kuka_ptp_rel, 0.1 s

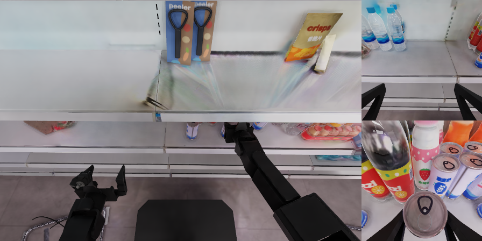R joints -1 14 22 -76 -18 -12 11, 559 -193 111, 87 8 -48, 9 -100 0, 50. L joints -38 -8 6 107 9 -3 0, 347 265 187, 94 1 -35, 1 -100 -1, 99. Torso joints 0. Base. Camera 218 23 717, 51 0 -86, 0 -100 0

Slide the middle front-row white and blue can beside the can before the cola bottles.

R: PTP_REL {A1 0.00, A2 0.68, A3 1.33, A4 -0.27, A5 0.00, A6 2.21, A7 -0.30}
R: GRIP(30.3)
